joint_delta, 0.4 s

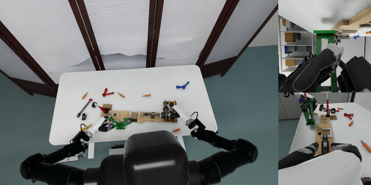R joints 30 -54 13 101 -48 -25 15, 378 -171 129, 11 96 -27, 99 -12 -2, 24, tips -18 140 185, -14 180 189, -25 143 149, -46 148 144, -68 151 138. L joints -31 57 -7 -102 59 27 -12, 329 161 87, -1 -97 -26, 100 -1 0, 38, tips 44 114 190, 44 189 193, 49 130 149, 69 135 140, 89 138 130. Camera -7 12 1143, 47 -3 -88, -7 -100 0

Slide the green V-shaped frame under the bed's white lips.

R500500500500500500500507t500501500i500499500 L471402475534542462563462i500499500
